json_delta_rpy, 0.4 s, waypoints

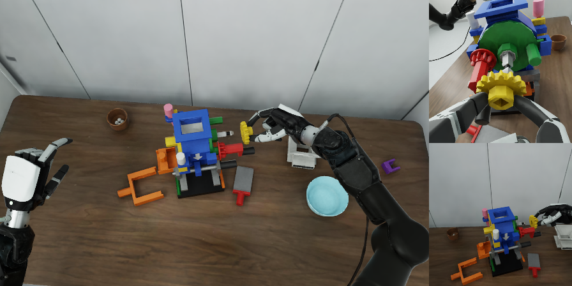R 535 -113 195, -35 84 -41, 94 28 -21, 27, tips -4 132 180, -6 177 177, -16 123 108, -30 128 112, -51 130 118. L 406 320 247, 66 -46 -59, 54 -26 80, 68, tips 53 118 170, 49 205 164, 39 129 100, 54 131 101, 76 130 103. Camera 102 -56 1005, 44 4 -90, 8 -100 0

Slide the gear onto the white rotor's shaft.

{"right": {"position": {"x": 5.7, "y": 1.8, "z": -1.5}, "rotation": {"roll": -0.2, "pitch": 3.0, "yaw": -1.2}, "grip": 0.00, "thumb": {"thumb_x": -0.1, "thumb_y": -0.2, "thumb_z": 0.1}, "index": {"index_x": 0.0, "index_y": -0.5, "index_z": -0.1}, "middle": {"middle_x": 0.0, "middle_y": 0.0, "middle_z": -0.1}}, "left": {"position": {"x": 0.0, "y": 0.0, "z": 0.1}, "rotation": {"roll": 0.0, "pitch": 0.0, "yaw": -0.1}, "grip": 0.75, "thumb": {"thumb_x": -0.1, "thumb_y": 0.4, "thumb_z": 0.0}, "index": {"index_x": -0.1, "index_y": -0.5, "index_z": 0.1}}}
